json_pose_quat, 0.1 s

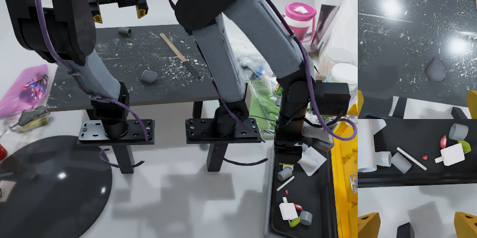R -75 -312 217, -19 -18 -96, -93 34 12, 66. L 234 135 436, 35 8 -93, 25 -97 1, 93. Camera -417 1 770, 64 -4 -77, -4 -100 2
{"right": {"position": [-0.075, -0.312, 0.217], "rotation": [0.132, 0.574, -0.808, 0.020], "gripper": 0.066}, "left": {"position": [0.234, 0.135, 0.436], "rotation": [0.016, -0.976, -0.123, -0.180], "gripper": 0.093}}

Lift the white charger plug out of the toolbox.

{"right": {"position": [-0.124, -0.326, 0.201], "rotation": [0.187, 0.507, -0.840, 0.045], "gripper": 0.065}, "left": {"position": [0.220, 0.102, 0.382], "rotation": [0.039, -0.942, -0.237, -0.234], "gripper": 0.086}}
